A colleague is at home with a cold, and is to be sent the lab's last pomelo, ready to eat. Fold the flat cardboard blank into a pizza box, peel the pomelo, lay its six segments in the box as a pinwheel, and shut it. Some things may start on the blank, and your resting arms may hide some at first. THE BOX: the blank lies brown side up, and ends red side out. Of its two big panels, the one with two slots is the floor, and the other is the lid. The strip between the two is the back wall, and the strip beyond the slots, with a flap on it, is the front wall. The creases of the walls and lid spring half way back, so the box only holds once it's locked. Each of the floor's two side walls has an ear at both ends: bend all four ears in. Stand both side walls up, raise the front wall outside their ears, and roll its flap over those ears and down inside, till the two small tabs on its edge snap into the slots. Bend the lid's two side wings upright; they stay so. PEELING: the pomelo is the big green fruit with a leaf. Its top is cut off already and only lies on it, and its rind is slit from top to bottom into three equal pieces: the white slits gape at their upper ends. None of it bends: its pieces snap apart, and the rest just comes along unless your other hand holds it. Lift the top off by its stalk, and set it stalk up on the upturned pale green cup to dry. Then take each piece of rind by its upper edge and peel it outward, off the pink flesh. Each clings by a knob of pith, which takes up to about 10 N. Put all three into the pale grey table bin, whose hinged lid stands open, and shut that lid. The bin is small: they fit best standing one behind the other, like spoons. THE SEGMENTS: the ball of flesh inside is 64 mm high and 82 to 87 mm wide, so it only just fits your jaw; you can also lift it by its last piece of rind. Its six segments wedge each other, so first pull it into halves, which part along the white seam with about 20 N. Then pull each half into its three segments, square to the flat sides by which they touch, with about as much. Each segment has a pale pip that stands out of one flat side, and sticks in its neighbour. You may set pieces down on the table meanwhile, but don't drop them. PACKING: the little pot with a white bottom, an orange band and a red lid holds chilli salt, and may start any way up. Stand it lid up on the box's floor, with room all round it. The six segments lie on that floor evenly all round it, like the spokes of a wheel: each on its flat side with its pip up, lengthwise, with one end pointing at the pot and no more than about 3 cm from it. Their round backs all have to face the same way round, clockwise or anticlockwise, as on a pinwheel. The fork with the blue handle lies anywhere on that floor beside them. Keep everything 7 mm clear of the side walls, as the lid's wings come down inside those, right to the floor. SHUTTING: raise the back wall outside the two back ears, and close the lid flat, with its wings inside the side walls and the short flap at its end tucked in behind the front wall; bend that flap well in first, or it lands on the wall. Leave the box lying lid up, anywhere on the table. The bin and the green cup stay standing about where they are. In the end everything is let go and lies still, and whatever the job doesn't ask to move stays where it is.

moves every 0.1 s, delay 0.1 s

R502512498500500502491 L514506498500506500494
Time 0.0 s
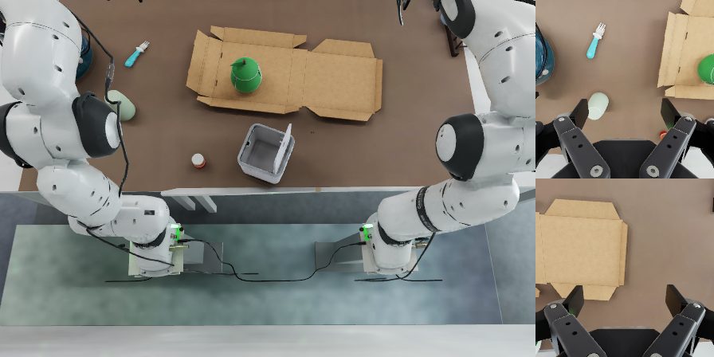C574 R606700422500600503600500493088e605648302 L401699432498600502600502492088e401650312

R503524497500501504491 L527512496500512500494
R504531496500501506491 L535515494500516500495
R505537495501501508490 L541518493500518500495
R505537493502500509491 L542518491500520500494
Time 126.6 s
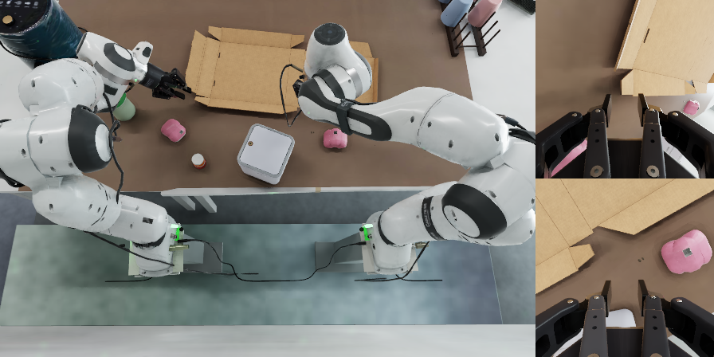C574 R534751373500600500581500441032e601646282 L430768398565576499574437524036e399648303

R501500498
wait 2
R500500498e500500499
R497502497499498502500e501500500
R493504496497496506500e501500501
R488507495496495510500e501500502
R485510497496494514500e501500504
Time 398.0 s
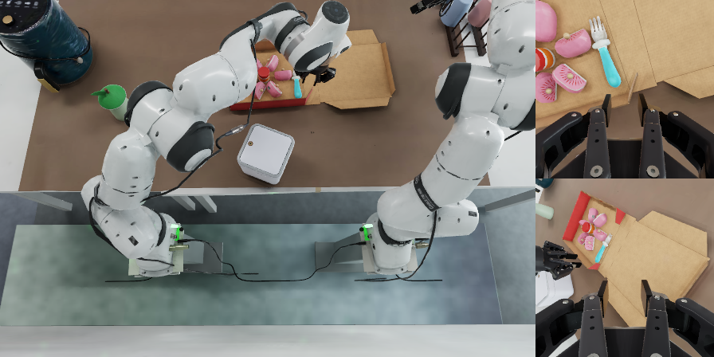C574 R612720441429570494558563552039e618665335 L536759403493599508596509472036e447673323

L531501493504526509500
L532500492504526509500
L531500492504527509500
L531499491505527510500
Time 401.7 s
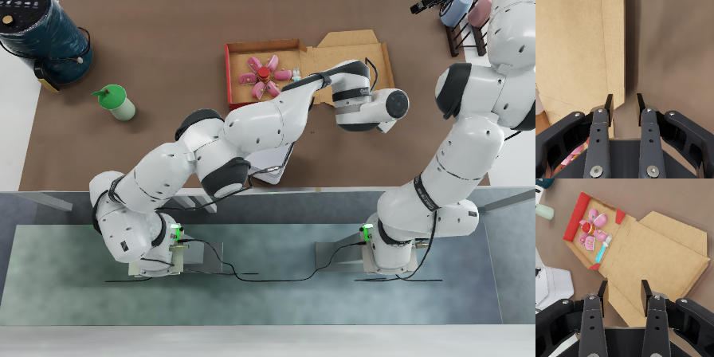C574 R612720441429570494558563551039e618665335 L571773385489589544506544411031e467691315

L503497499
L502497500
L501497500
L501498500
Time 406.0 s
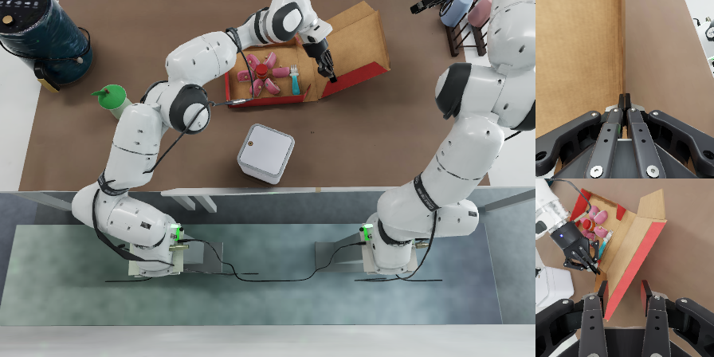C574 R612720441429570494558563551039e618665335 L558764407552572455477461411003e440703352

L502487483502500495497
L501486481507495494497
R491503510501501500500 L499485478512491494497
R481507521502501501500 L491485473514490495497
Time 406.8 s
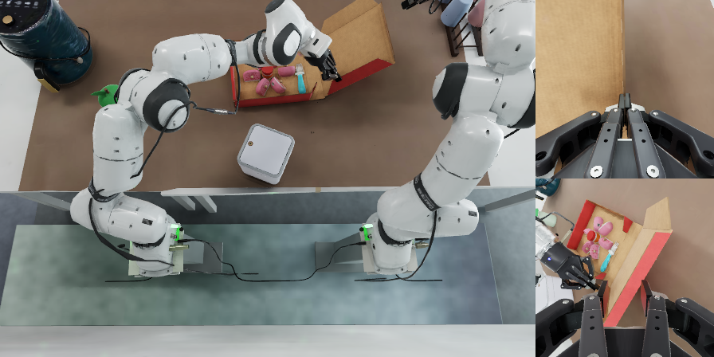C574 R605721446427568497557563553039e617666337 L562761407564575482492483402003e431683346

R472519544501503500500 L481492474510492499497
R476516541 L482494478505496500497
R481514537501502499500 L484495484
R488511530 L487495489
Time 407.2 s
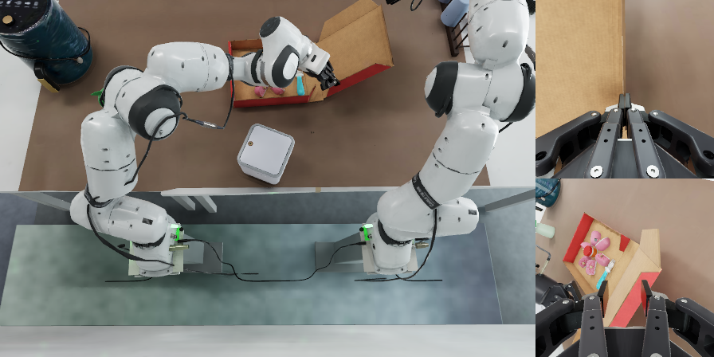C574 R595726456425566500556564552039e615670341 L559760402565576497501495400003e428673339

R490510527501502499500 L490495491
R491508525 L491495491
R491508524 L492496492
R491508523 L493496492
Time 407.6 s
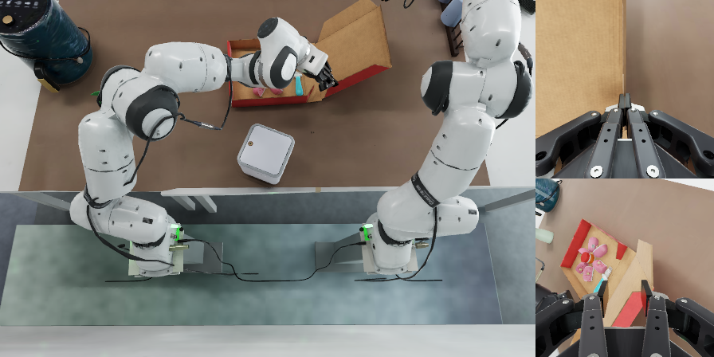C574 R593727459425566501556564552039e614672344 L558760402566575497501495400003e428672338

R491509522500502499500 L494496492
R491509521 L494496492
R491510521 L495496492
R491509520 L495496492
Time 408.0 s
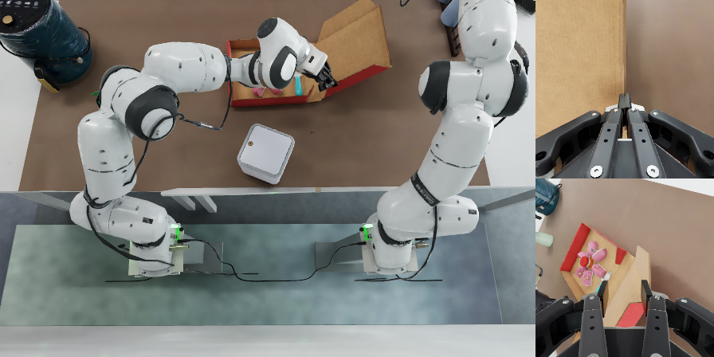C574 R591727462424565502556564552039e614674345 L558760401566575497501495400003e427672338

R493508519 L495496493
R494508517 L495496493
R496507515 L495496493
R497507514 L495496493
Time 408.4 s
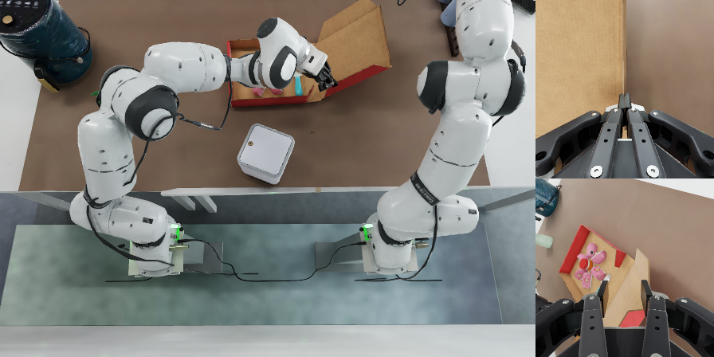C574 R589728464424565502556564552039e614675346 L558760401566575497501495400003e427671338

R497506513 L495496493
R497506513 L495497493
R497506513 L497497494
R497507513 L498497496
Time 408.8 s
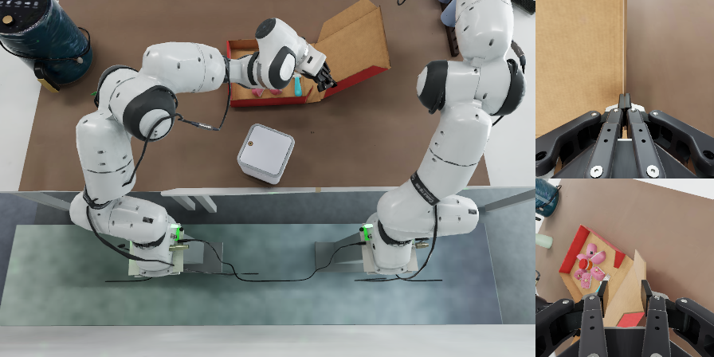C574 R589728464424565502557564552039e614675347 L557759400566575496501494400003e427671337

R497507513 L500498498
R497507513 L501498499
R497507513
R497506512 L501498499
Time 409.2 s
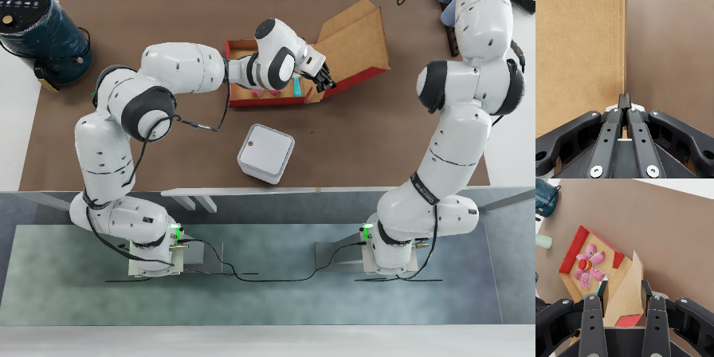C574 R589729464424565502557564551039e614676347 L556759400566575496501495400003e426670337

R498503509
R500499506
R502496503
R502494502
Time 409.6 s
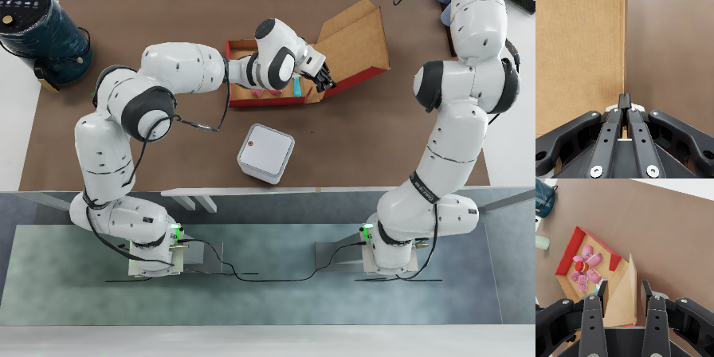C574 R588731467425566502557564551039e614678349 L556759400566575496501494400003e426670337

R502494501
R502495501
R502495500
R502496500
R502496500
R502496500
R502496500
R502496500
R502497500
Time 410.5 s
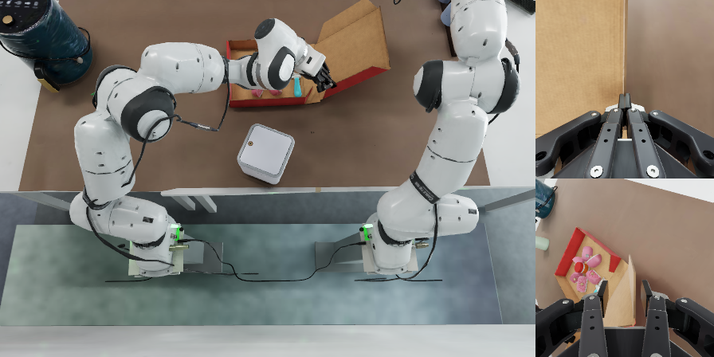C574 R588730467425566502558564551039e614679349 L556759400566575496501494400003e426670337

R501498499
R500498499
R500499498
R500499498
R496504498501501500500
R492510498
R488515497500502501500
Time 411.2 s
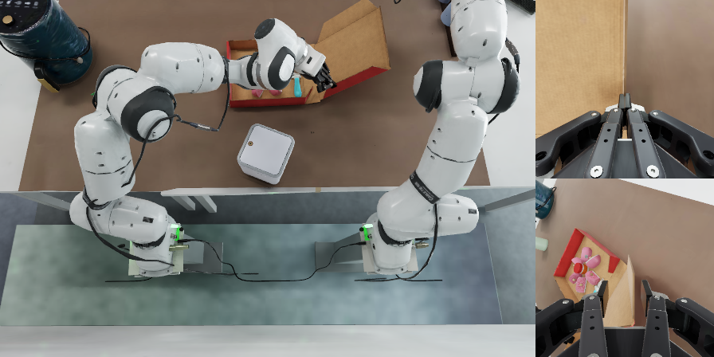C574 R588730468425566503558563551039e613679349 L556759400566575496501494400003e426670337

R487517494
R490514492
R492511492501501501500
R494508491
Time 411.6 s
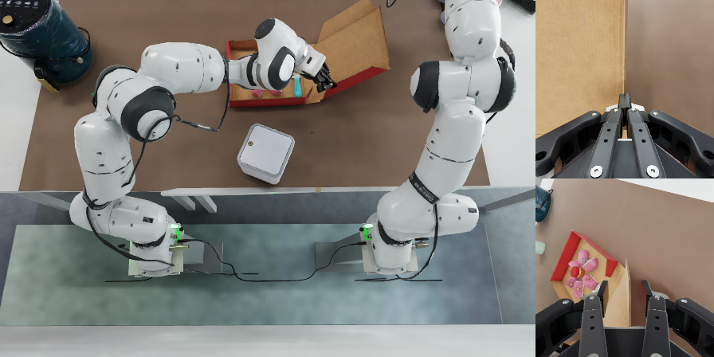C574 R585735469425566504559564549039e612679349 L556759400566575496501494400003e426670337

R494506491
R494505489502500501500
R493504489
R493504489
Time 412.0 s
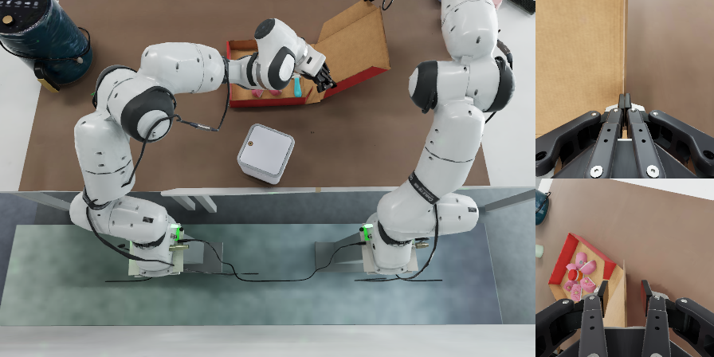C574 R583738469425566505560565548039e611678349 L556759399566575496501494400003e426670337

R494502489
R496500489503498501500
R498498489503498501500
R499497490503498501500
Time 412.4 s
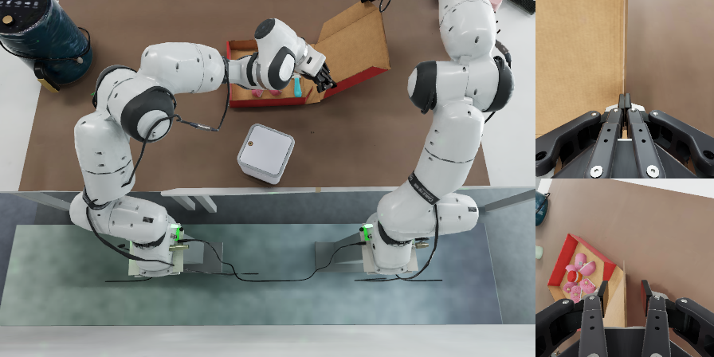C574 R582739469425566505560565547039e610678349 L556759399566575496501494400003e426670337

R499497490503498501500
R499497490503498501500
R499498490503498500500
R500498490502498500500
R500498490502498500500
R499498489502498500500
R499498489502498500500
R500498489502498500500
R500498489502498500500
R500498489502498500500
R500498489502498500500
R500498489502498500500
R499499490
R499501492
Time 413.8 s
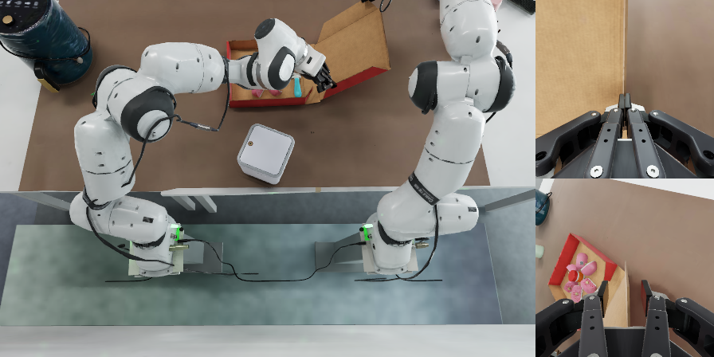C574 R581738468424565506559564549039e610677348 L556759399566575496501494400003e426670337

R499504494
R500506496
R500507497500500500461
R500507498500500500461
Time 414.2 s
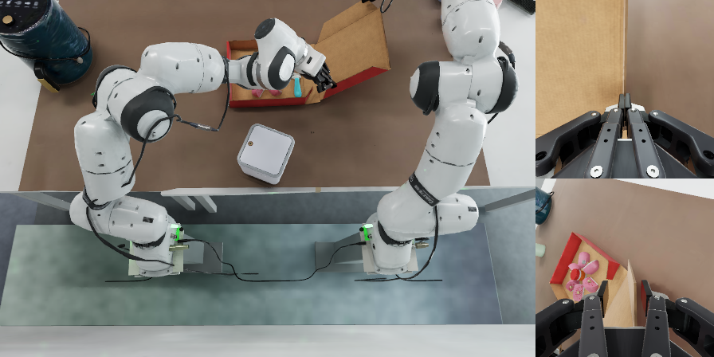C574 R581737467424565506559564550038e610675347 L556759399566575496501494400003e426670337

R500506498500500500462
R499505498500500500478
R498504497499499500495
R497503496
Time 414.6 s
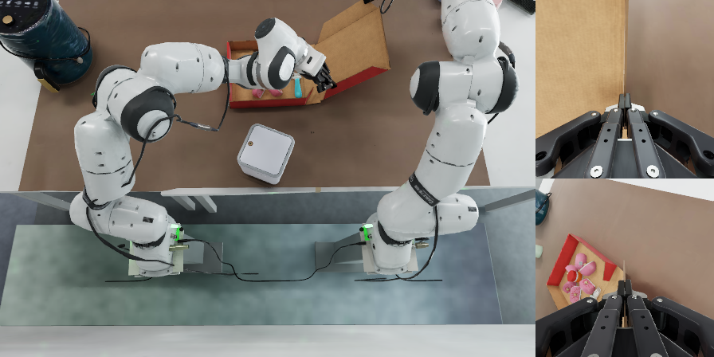C574 R582738467425565507560563550004e610675347 L556759399566575495501493400003e426670337

R497503496
R497503496
R497503496
R497503496
R497503496
R497503496
R497503496
R497503496
R496501494503492499497
R495500492507485498497
R494498491510480496497
